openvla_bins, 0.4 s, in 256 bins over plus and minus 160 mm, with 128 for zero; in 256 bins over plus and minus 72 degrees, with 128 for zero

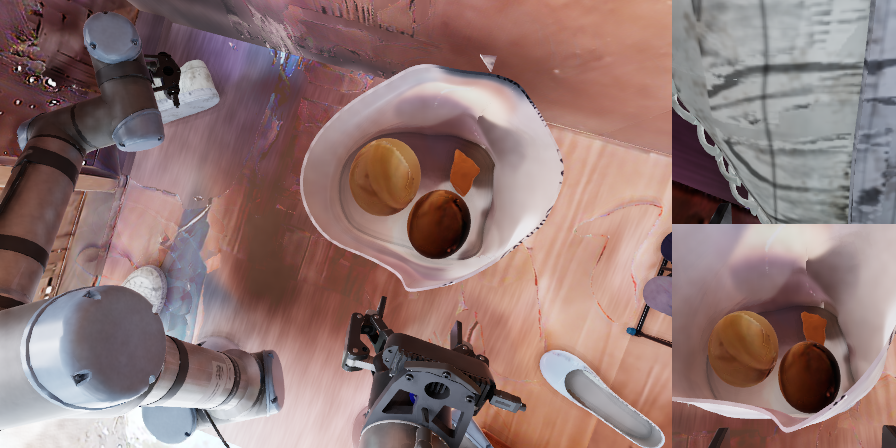R 99 107 479, 24 -48 84, 95 31 -10, 87. L -449 -260 879, -38 6 92, 24 97 4, 87. Camera 899, -12 4 -99

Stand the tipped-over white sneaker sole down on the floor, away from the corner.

128 128 128 128 128 128 254 128 128 124 128 128 128 165
